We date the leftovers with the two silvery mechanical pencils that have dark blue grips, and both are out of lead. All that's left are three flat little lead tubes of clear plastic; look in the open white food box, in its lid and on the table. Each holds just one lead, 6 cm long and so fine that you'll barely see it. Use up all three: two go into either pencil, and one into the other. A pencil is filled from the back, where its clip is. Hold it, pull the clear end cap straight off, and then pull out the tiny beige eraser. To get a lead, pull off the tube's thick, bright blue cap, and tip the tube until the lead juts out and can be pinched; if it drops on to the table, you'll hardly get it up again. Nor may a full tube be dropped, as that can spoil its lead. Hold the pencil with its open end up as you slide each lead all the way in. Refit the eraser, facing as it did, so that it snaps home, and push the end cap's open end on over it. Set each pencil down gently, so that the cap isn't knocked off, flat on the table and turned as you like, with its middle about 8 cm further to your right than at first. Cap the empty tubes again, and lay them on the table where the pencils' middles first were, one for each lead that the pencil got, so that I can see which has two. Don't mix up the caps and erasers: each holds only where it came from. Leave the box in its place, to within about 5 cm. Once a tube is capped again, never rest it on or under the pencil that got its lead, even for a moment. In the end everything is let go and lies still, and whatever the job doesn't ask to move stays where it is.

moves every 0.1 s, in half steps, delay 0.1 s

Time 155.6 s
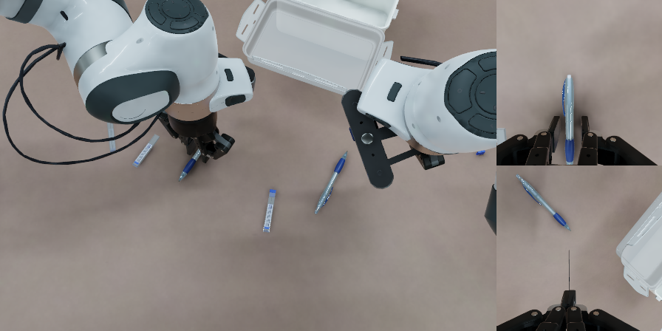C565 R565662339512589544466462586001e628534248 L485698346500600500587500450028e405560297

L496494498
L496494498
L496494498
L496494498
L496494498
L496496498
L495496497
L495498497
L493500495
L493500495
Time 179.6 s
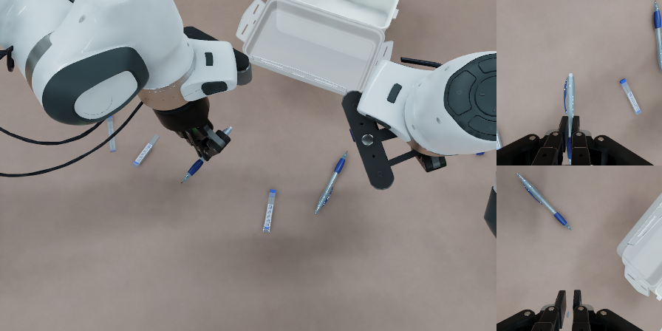C565 R566662339512589544466462586013e627534248 L489679337517599495578484439008e395548289

L465548558509474532500
L475554545505480522500
L481564537503488513500
L484562534504492507500
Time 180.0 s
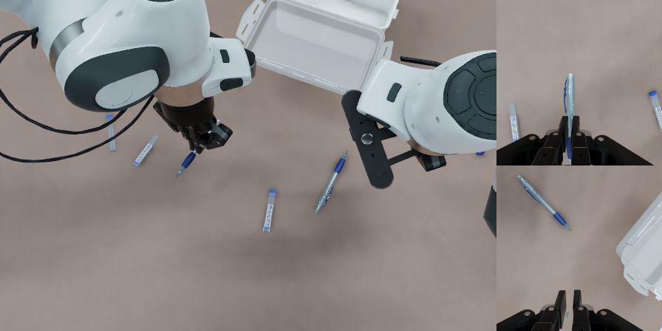C565 R565662339512589544466462586013e627534248 L486684341503600498585496448008e401551289

L486554533505494506500
L489540533507494505500
L492532531508496504500
L493528529510496502500
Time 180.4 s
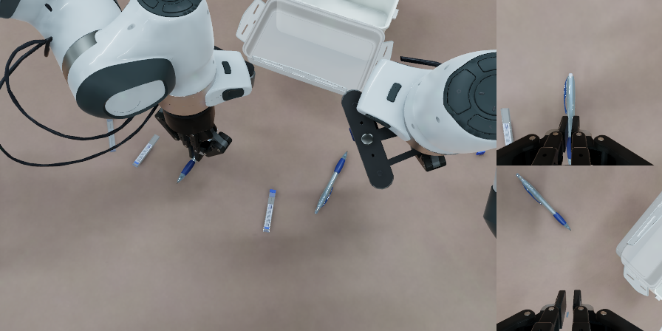C565 R565662339512589544466462586013e627534248 L485691342501600496586497449008e403555293

L492526531510496502500
L490526529508496504500
L490522529507496502500
L490520529507496502500
